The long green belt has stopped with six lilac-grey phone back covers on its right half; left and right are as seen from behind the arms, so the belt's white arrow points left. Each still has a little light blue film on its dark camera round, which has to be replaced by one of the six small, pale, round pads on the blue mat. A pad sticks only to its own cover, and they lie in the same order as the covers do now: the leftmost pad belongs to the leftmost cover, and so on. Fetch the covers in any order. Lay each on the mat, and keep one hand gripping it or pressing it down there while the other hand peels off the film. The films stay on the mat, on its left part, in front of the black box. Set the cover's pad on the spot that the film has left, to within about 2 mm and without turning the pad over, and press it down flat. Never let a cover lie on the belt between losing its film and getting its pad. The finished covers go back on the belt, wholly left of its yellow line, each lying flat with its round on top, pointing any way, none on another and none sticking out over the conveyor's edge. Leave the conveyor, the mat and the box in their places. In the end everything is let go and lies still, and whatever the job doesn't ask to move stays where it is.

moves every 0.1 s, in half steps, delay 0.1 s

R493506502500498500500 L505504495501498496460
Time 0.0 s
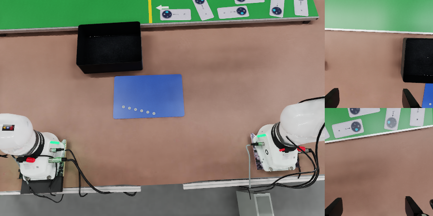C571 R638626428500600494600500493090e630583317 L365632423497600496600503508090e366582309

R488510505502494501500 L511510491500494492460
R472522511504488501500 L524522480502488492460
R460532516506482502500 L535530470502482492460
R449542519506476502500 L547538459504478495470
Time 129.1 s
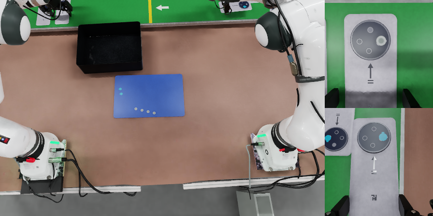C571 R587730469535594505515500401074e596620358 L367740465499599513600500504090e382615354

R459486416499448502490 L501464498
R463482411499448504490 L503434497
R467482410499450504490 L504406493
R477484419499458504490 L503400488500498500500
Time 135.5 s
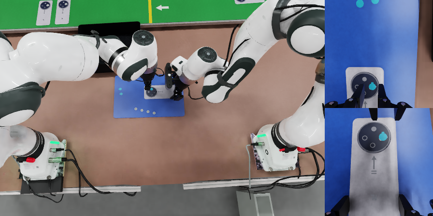C571 R514753358467594499496500600074e598602343 L485740361499600498499502600023e415598304

R505500495 L519520499505494497500
R505500497 L519520499505494497500
R505500497 L518520501505494497500
R505500497 L518516503505494497500
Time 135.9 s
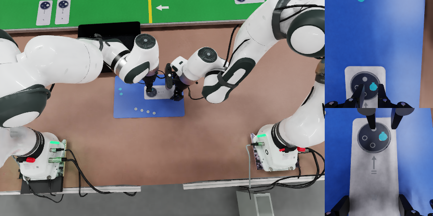C571 R514753357467594499496500600074e598602343 L487743359499600498499502600023e417599304

R505500497 L516516502505494497500
R505500497 L516516500505494497500
R505500497 L516512502505494497500
R505500497 L513508504505494497500e502504507
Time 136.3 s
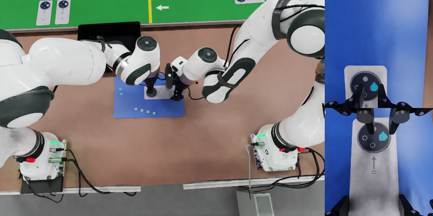C571 R514753357467594499496500600074e598602343 L488745359499600498499502600023e418600304

R505500497 L513504506505496497500e500502508
R505500497 L510502507505496497500
R505500497 L507500510505496497500
R504500499 L505500512507496498500
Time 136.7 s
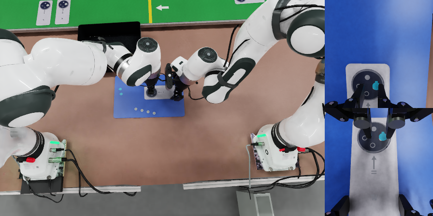C571 R514753357467594499496500600074e598602343 L489745358500600497498503600023e419601304

R504500499 L502500509506498500500
L498502506
L497502503
L496502501
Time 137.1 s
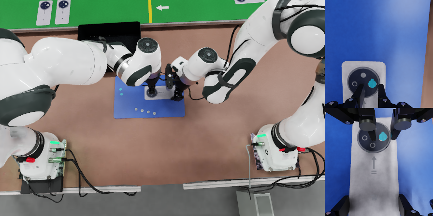C571 R514753357467594499496500600074e598602343 L490745359500600499497501600023e419601304

L496500501
L496500501
hold
hold
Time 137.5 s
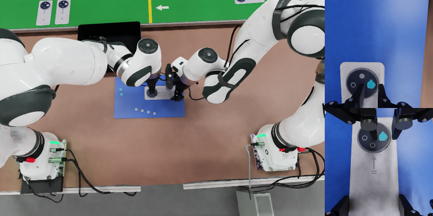C571 R514753357467594498496500600074e598602343 L490745360500600500497500600023e419601305

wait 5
L499504496
L499510496
L499512496
L501514498
L502516499
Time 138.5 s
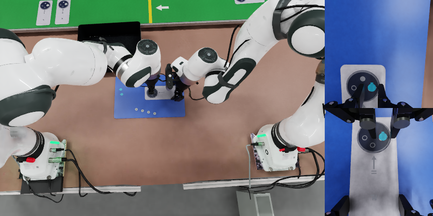C571 R514753357467594499496500600074e598602343 L489746359500600500497500600023e419601305

L504518501
L504516501
L504514501
L504512501
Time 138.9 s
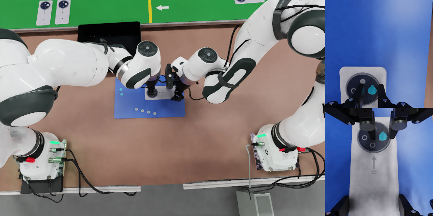C571 R515753357467595499496500600074e598602342 L489748359499600501497499600023e420602305

L506510502
L506510502
L504510501
L506508502
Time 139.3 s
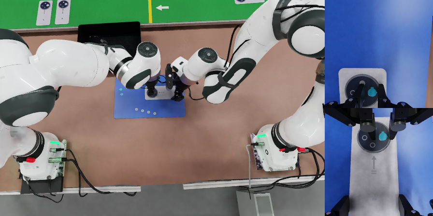C571 R515753357467595499496500600074e598602342 L489749359499600501497499600023e420602305

L506506502
L506506500
L506504500
L506504500
L506504500
L506504500
L506504502
L506504500
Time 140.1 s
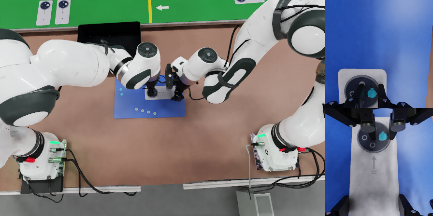C571 R515753357467595499496500600074e598602342 L488749359499600501497499600023e420603305

L506504500
L506504502
L506502502
L506502500
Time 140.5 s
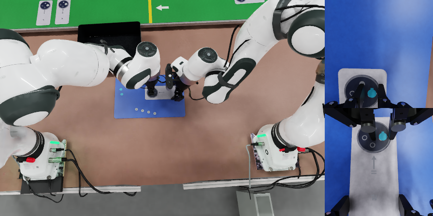C571 R515753357467595499496500600074e598602342 L489749359500600500496500600023e420603305

L504504499
L502504499
L502502499
hold
L502502499500502500481
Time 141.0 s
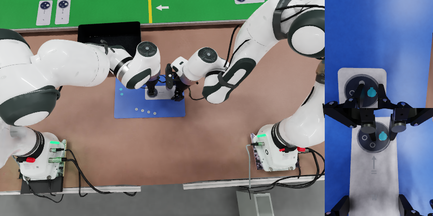C571 R515753357468595499496500600074e598602342 L489750359500600500497500600023e421603305

L502502499500502500481
L502498499500502500482
L499488498499500502494
L499482498499500502494
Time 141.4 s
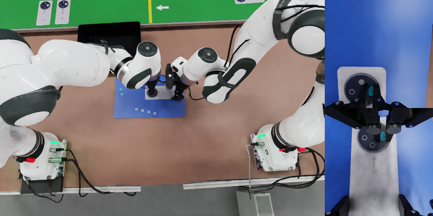C571 R515753357468595499496500600074e598602342 L489749359500600500497500600011e421603305

L499476498499500502494
L499470498
L499464498
L499458498
L496456499
L494458498
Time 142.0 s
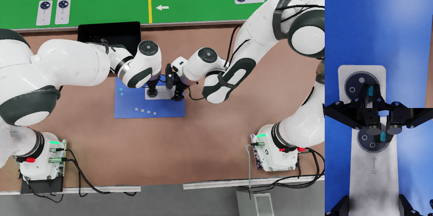C571 R515753357468595499496500600074e598602342 L490748360500600500497500600011e421603305

L485464494
L477468492
L476470491
L476470491
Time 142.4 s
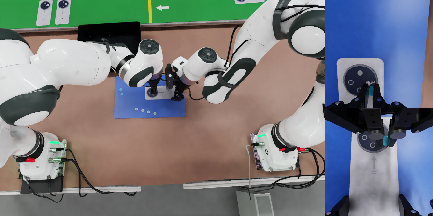C571 R515753357468595499496500600074e598602342 L492747360501600500498500600011e421603305

L476470491
L477472492
L479478492
L483488493
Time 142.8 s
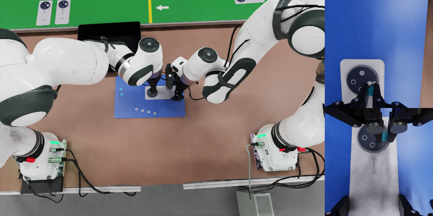C571 R515753357468595499496500600074e598602342 L491745360500600499498501600011e419601305

L487496496
L494502498
L499506502
L503506503
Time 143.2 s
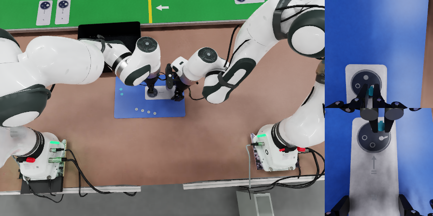C571 R515753357468595499496500600074e598602342 L488743359499600499497501600011e417599304

L507504504
L507504504
L507504506
L507504506
L507504506
L507504506
L505504505
L505504504
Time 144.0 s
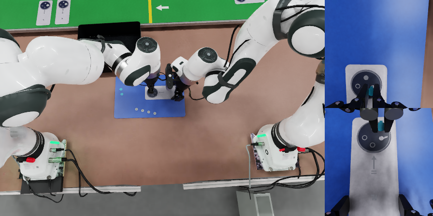C571 R515753357468595499496500600074e598602342 L489743359499600500497500600011e417599304

L503504503
L503504503
L496508501
L487510501
L468508497
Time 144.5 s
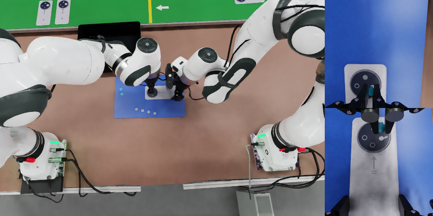C571 R515753357467595499496500600074e598602342 L489743359499600500497500600011e417600304

L450504494
L428500490
L415494486
L406484480
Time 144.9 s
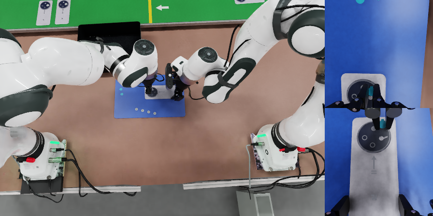C571 R514752357467594499496500600074e598602342 L484746360498600501496499600011e417599304

L403476475497504497490
L402472472495506495490
L402472472495506495490
L402474470495506495490
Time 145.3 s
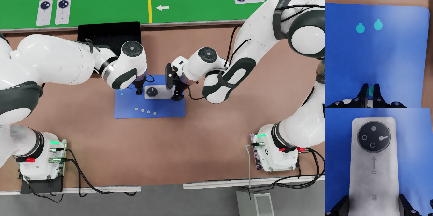C571 R514753357467594499496500600074e598602342 L473747359498600502495498600011e413596304

L402476472495504496490
L414486474495504496490
L424496474495504496490
L446506478497506495490
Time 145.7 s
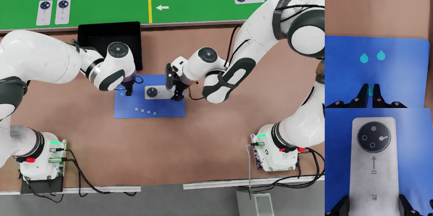C571 R514753357467594499496500600074e598602343 L461747358498600501495499600011e407592304

L464514481497506495490
L478512481497504495490
L488510484495502495490
L491506487495502495490
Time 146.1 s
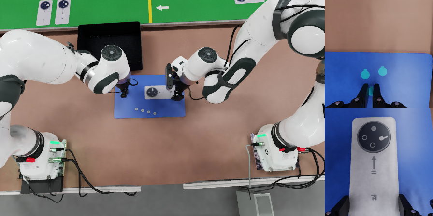C571 R514753357467594499496500600074e598602343 L457749357498600502497498600011e406592304

L493504490495502496490
L493504490
L493504490
L493504490495500496516
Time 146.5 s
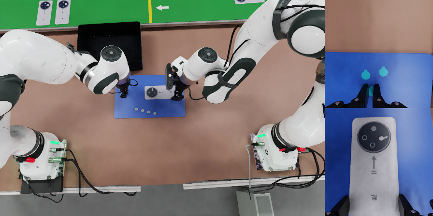C571 R514753357467594499496500600074e598602343 L457749356498600502497498600011e406592305

L493502490495500496516
L492502492497500497516
L493500494499500498506
L497496495
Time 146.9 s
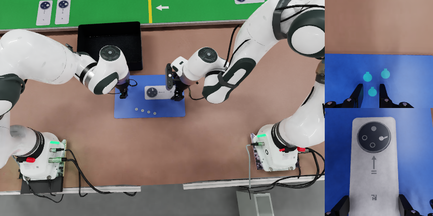C571 R514753357467594499496500600074e598602343 L456750356499600500497500600027e406592305

L499494496
L501482496
L503470497
L511462482
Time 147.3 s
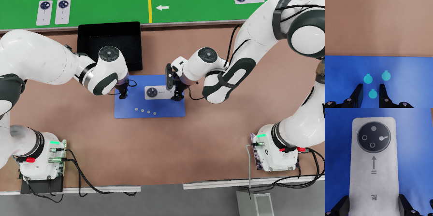C571 R514753357467594499496500600074e598602343 L456750355499600500497500600027e406592305

L517456468
L522460450
L526466437
L527472433
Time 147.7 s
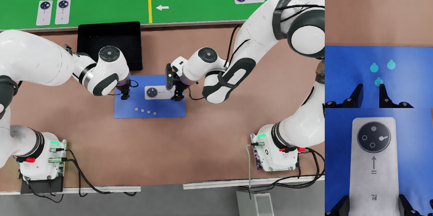C571 R514753357467594499496500600074e598602343 L460746351502600500498500600027e404590303

L527476433
L524478436
L523480442
L514482456
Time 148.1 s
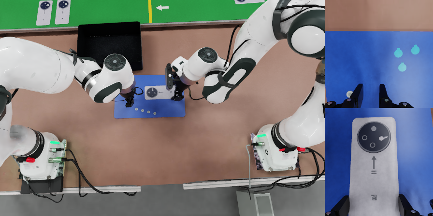C571 R514753357467594499496500600074e598602343 L466745343502600500498500600027e403589300

L510486463
L506490471
L508492473
L505494476
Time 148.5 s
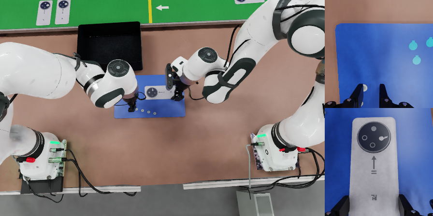C571 R514753357467594499496500600074e598602343 L468745338502600500498500600027e403589298

L503500482
L501504488
L500510492
L500512494
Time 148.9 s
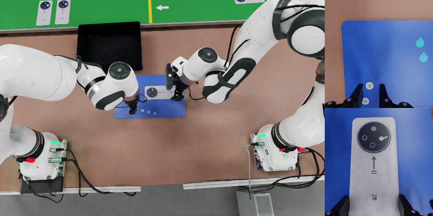C571 R514753357467594499496500600074e598602343 L469745335502600499498501600027e403589297

L497516495
L498518499
L498516499
L501512502e520510489
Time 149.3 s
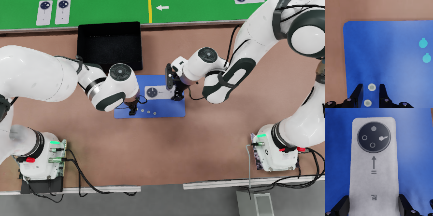C571 R514753357467594499496500600074e598602343 L469746334501600499499501600027e404589297

L503510503e518508488
L505508504
L505506505
L505506505
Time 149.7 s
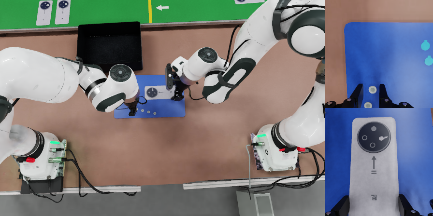C571 R514753357467594499496500600074e598602343 L468747334501600499498501600027e405590296

L507504506
L507502504
L506502502
hold
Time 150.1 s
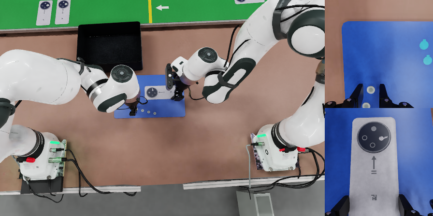C571 R514753357467594499496500600074e598602343 L469747335500600500498500600027e406590296

hold
hold
hold
hold
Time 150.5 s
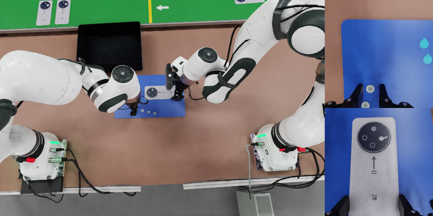C571 R514753357467594499496500600074e598602343 L469747335500600501497499600027e407591295

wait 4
L501502496
L504508495
L504510495
L504514495
L503516497
L504516499
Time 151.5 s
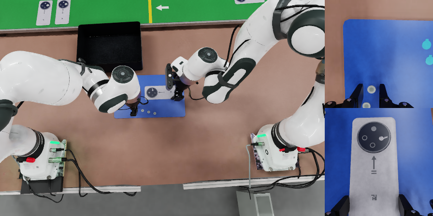C571 R514753357467594499496500600074e598602343 L469748334500600500496500600027e407591295

L506516502
L507514504
L507512504
L507510506
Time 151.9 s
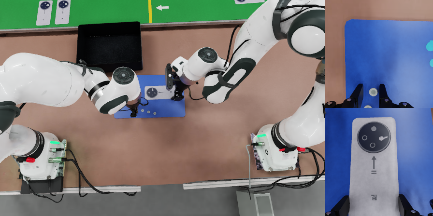C571 R514753357467594499496500600074e598602343 L469749333499600500496500600027e408592295

L507510506
L507508506
L507506506
L507506506
L505506505
L505506505
